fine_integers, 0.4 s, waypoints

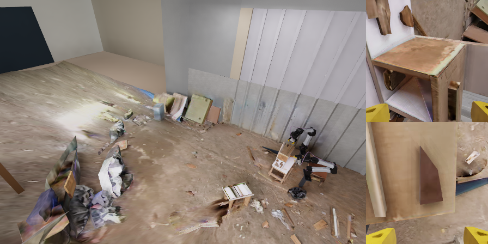R 258 -122 225, 20 -1 -98, 91 -38 18, 49. L 215 200 179, 79 -35 -51, 46 -21 86, 59. Camera 1019 2453 2089, 32 -75 -58, -92 -39 0
25774,-12249,22477,25055,16794,2449,4850,21452,20022,17915,18337,11789,6831,5902

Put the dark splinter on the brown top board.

23590,-13438,25276,24793,16471,4378,5535,21444,20025,17891,18339,11791,6829,6036
